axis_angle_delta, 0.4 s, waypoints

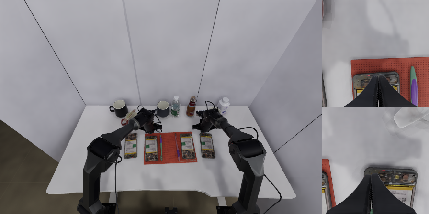R 426 -221 41, 17 -1 -99, 1 -100 1, 0. L 409 95 61, 22 -2 -98, 2 -100 2, 0. Camera -87 7 853, 66 3 -75, 2 -100 -2

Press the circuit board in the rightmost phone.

right position: 0.9 -1.8 0.9; rotation: 0.14 -0.99 0.08 3.4
left position: 0.0 0.0 0.0
